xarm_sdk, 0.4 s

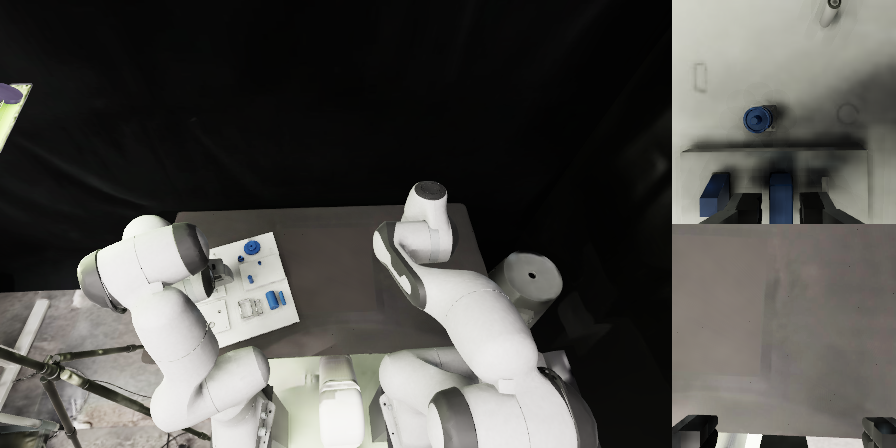R 331 -251 311, 1 -1 -100, 2 -100 1, 78. L 375 399 37, 0 0 -100, 28 -96 0, 20. Camera -178 -7 1208, 57 -4 -82, -6 -100 1
right.set_servo_cartesian([330.6, -250.6, 310.9, 179.6, -0.5, 1.1])
right.set_gripper_position(850)
left.set_servo_cartesian([374.5, 399.2, 36.8, -179.8, 0.2, 16.0])
left.set_gripper_position(223)

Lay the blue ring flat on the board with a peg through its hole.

left.set_servo_cartesian([404.2, 377.2, 66.7, -179.8, 0.2, 15.9])
left.set_gripper_position(246)
